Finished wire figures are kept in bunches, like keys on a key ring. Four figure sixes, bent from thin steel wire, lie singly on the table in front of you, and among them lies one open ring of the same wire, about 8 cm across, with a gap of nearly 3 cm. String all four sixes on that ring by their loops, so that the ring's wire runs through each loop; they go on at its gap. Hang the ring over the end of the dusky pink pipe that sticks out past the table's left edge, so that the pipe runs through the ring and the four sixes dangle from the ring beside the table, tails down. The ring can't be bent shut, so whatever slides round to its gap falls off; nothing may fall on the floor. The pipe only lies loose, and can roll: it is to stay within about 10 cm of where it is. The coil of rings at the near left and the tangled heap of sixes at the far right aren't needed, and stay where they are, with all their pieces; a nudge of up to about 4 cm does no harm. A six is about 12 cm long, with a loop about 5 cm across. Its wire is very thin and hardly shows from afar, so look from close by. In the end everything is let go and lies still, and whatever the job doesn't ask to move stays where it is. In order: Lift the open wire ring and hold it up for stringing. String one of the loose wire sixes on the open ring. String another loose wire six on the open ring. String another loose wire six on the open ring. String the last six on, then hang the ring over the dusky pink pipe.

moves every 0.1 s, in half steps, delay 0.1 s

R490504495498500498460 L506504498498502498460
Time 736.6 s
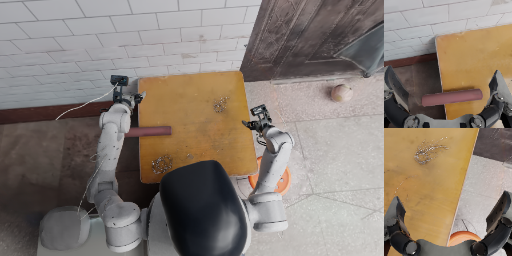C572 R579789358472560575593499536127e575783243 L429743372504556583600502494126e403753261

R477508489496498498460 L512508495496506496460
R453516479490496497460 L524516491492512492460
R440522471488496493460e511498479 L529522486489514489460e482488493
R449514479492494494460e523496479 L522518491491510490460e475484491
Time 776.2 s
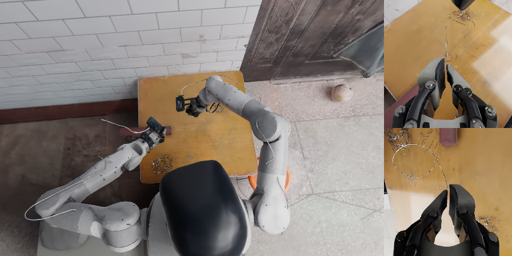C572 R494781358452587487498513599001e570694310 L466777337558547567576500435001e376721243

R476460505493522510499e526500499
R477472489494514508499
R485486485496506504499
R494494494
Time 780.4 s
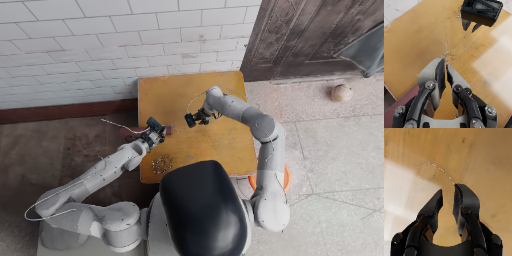C572 R509810355471594485456500590015e572711312 L466777337558547567576500435001e376721243

R522528495511466487500e478492501
R510532493511464487500e462490504
R496534498513464485500
R486536503513466487500
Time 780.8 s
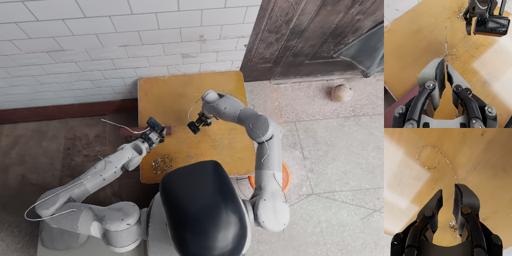C572 R513816355482598488434498575015e567711312 L466777337558547567576500435001e376721243

R474538497511466489500
R480536497509470489500e436502495
R486524497508480492500e446492495
R500518504509482489500
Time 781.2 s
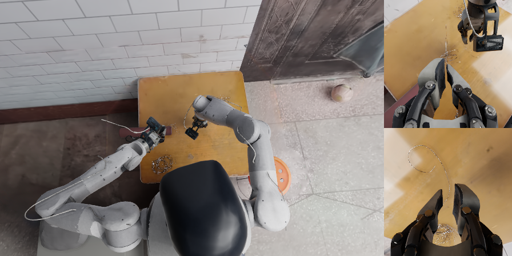C572 R508823354491599492419497559015e557713312 L466777337558547567576500435001e376721243

R502518508508484492500
R498518502506484494500
R498518498504488496500e472498496
R498514498504490496500e470494494
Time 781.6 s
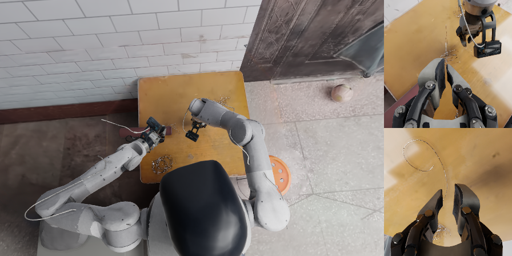C572 R507826354497600497413499549015e551713311 L466777337558547567576500435001e376721243

R504512504506488494500
R504512506506490496500
R502512504504492498500
R502508500
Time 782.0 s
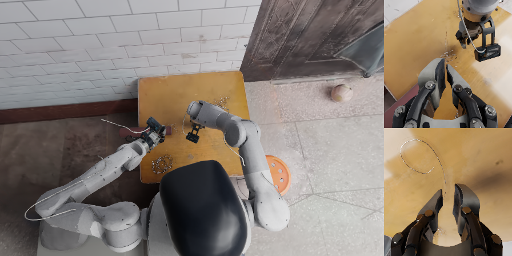C572 R507828355500600500409500542015e547713311 L466777337558547567576500435001e376721243

hold
hold
hold
R504508502
R508516504
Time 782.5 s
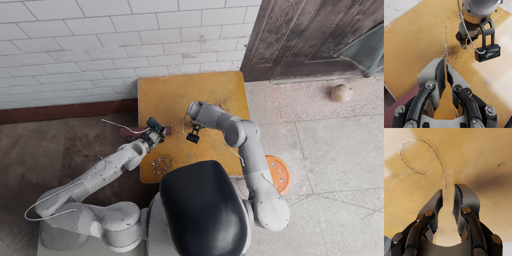C572 R507829355500600500409500541015e547714311 L466777337558547567576500435001e376721243

R506518502
R504516500
R500512500
R500510500
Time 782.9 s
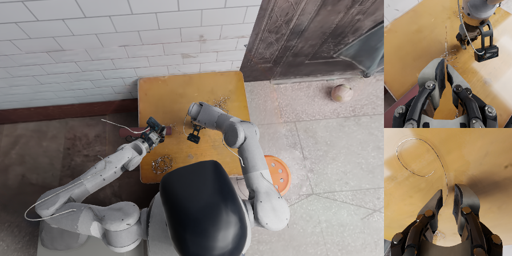C572 R508832355500600500409500541015e547716310 L466777337558547567576500435001e376721243

R500508500
R502510500e490504497
R500510500500498500485e488504497
R502506500500498500484
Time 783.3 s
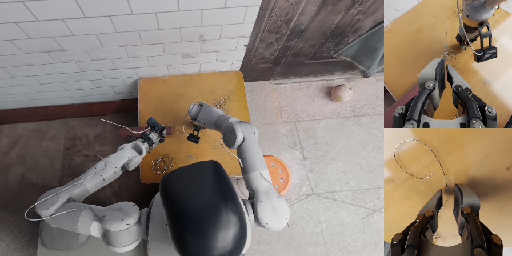C572 R508833356500600500409500541009e546717310 L466777337558547567576500435001e376721243

R502506496500500500492
R500498498
hold
hold
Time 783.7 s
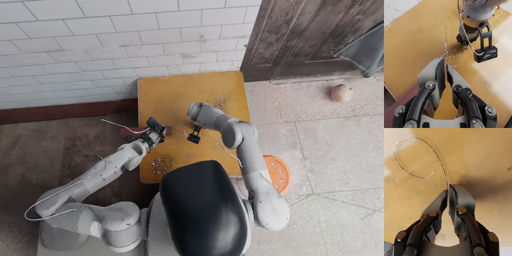C572 R508833355500600500409500541001e545716310 L466777337558547567576500435001e376721243

R500490500
R500482500
R498464500498506502499
R498452498496510504499
